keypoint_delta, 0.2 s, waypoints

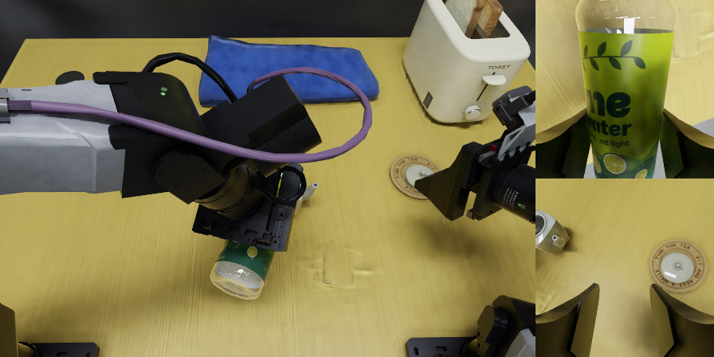R 249 437 307, -49 39 78, 87 16 47, 52. L -9 444 217, 27 91 31, 94 -17 -31, 62. Camera 569, 1 82 57, 100 -1 0

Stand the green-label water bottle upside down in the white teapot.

R494493486482470487462452503 L508472517474509473548506435
